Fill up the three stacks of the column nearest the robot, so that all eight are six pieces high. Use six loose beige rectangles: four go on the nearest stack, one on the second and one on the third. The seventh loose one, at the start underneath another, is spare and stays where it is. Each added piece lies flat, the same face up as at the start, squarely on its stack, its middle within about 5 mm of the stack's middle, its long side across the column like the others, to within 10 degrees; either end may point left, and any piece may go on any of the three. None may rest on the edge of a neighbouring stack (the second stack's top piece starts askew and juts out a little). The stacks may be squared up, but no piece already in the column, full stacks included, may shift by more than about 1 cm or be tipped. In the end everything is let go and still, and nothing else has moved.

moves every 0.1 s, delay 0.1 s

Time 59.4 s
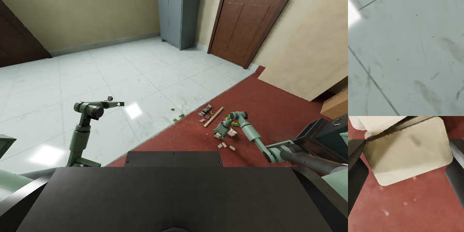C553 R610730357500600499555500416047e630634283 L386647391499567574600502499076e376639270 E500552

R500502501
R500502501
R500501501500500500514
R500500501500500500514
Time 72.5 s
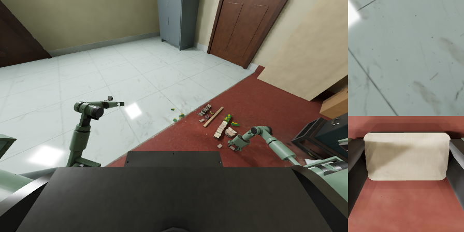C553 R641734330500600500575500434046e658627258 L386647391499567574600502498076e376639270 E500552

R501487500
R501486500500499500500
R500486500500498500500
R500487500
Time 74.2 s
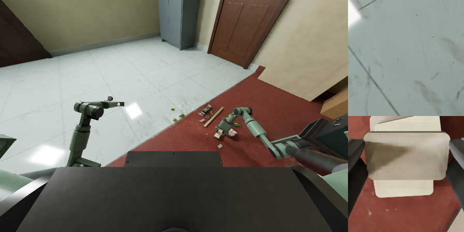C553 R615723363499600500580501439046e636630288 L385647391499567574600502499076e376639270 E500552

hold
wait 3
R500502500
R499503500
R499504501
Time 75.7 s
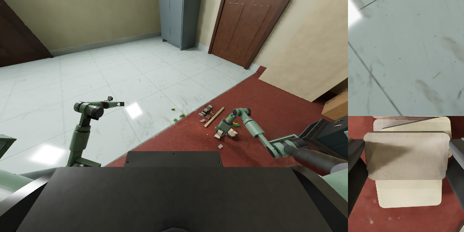C553 R616727363500600500579500439046e635630289 L386647391499567574600502499076e376639270 E500552

R500502500
hold
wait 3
R501503500
R503504498
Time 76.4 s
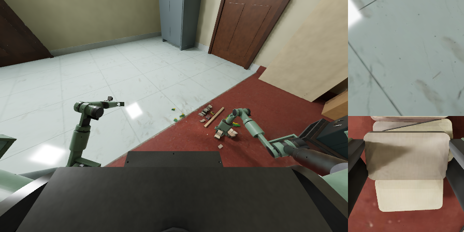C553 R616727363500600500579500439046e634630289 L386647391499567574600502499076e376639270 E500552

R503504499
R501504501
R500503501
R500503501
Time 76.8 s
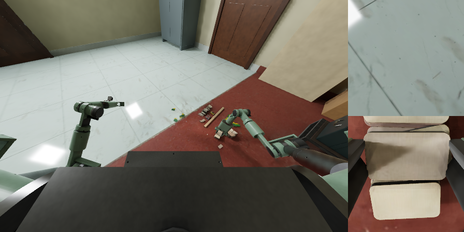C553 R617729363500600500579500439046e634630289 L386647391499567574600502499076e376639270 E500552

R500502500
R501501500
R500501500500501500515
R500500500500501500515
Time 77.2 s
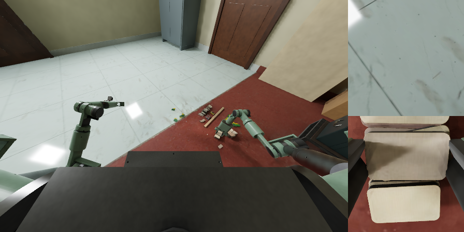C553 R617729363500600500579500439047e634630289 L386647391499567574600502499076e376639270 E500552

R500500500500500500512
R500500500
R500494500
R500489500
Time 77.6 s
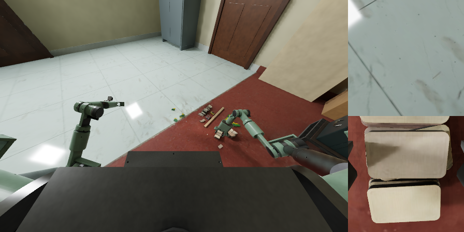C553 R616729363500600500580500439059e634630288 L386647391499567574600502499076e376639270 E500552

R500488500503500497516
R500488500506500495516
R500487499507500495513
R500487499507500494500
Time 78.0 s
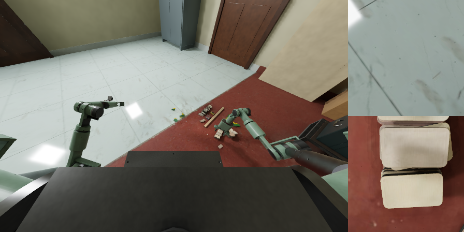C553 R616722364505600508579501439074e636631285 L386647391499567574600502499076e376639270 E500552

R500487500507500494500
R501488499507500494500
R501488499507499494500
R500487500507499495500
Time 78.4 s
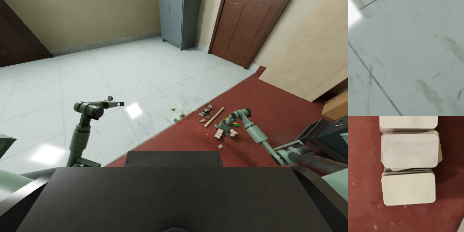C553 R617717364514597518579500439074e638633278 L386647391499567574600502499076e376639270 E500552

R500488499507500495500
R500487499507500494500
R500488499507500494500
R500488500507500495500
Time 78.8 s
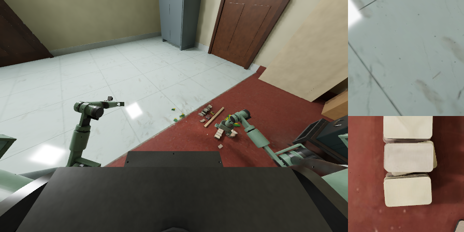C553 R617711364522593529579500439074e639634274 L386647391499567574600502499076e376639270 E500552

R500493499504500497500
hold
hold
hold
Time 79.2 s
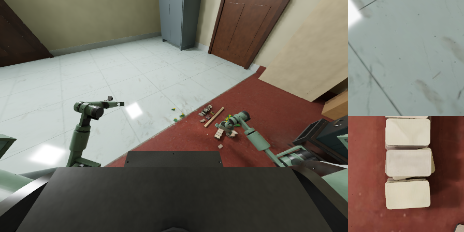C553 R616709364524591532579500439074e639635272 L386647391499567574600502499076e376639270 E500552

hold
hold
hold
hold
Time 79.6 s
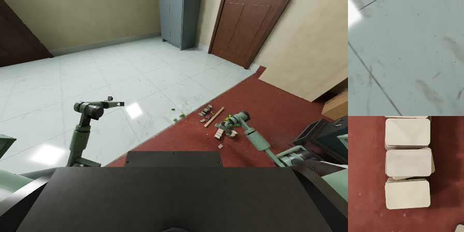C553 R617709364524591532579500439074e639635272 L386647391499567574600502499076e376639270 E500552

hold
hold
hold
hold
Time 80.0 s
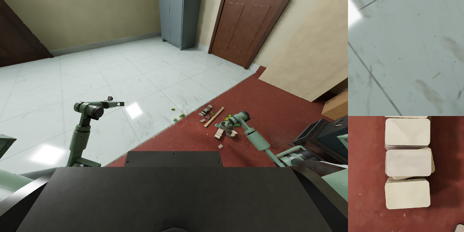C553 R617709364524591532579500439074e639635272 L386647391499567574600502499076e376639270 E500552

hold
hold
hold
hold
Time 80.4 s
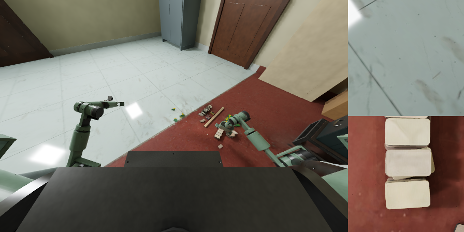C553 R617709364524591532579500439074e639635272 L386647391499567574600502499076e376639270 E500552

done
